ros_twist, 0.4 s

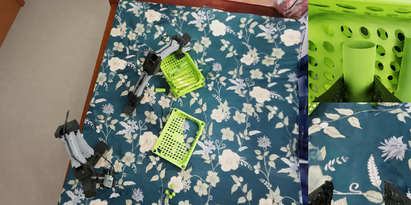R 229 -244 153, 70 32 -64, 42 -91 2, 55. L 96 717 99, 5 19 -98, 91 -42 -4, 26. Camera 334 4 1265, -16 24 -96, 84 55 0

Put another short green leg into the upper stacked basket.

right_twist: {linear: {x: 0.000, y: 0.000, z: 0.000}, angular: {x: 0.00, y: 0.00, z: 0.00}}
right_gripper: {position: 0.055}
left_twist: {linear: {x: 0.001, y: -0.001, z: -0.005}, angular: {x: 0.01, y: 0.00, z: -0.01}}
left_gripper: {position: 0.041}
